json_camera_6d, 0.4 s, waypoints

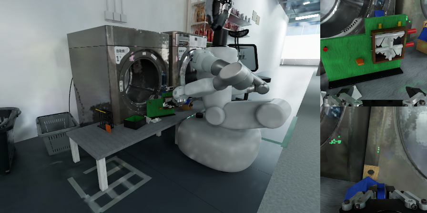R 287 -94 1687, -69 17 70, 61 -38 70, 16. L 82 5 1297, -15 27 95, 98 -5 17, 98. Camera 758, 1 -96 -29
{"right": {"position": [0.287, -0.094, 1.687], "rotation": [-0.381, -0.911, -0.157, 0.611, -0.375, 0.697], "gripper": 0.016}, "left": {"position": [0.082, 0.005, 1.297], "rotation": [-0.091, -0.961, 0.260, 0.984, -0.046, 0.174], "gripper": 0.098}}

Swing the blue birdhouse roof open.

{"right": {"position": [0.284, -0.109, 1.686], "rotation": [-0.503, -0.768, -0.397, 0.434, -0.622, 0.652], "gripper": 0.000}, "left": {"position": [0.082, 0.005, 1.297], "rotation": [-0.092, -0.961, 0.261, 0.984, -0.046, 0.174], "gripper": 0.098}}
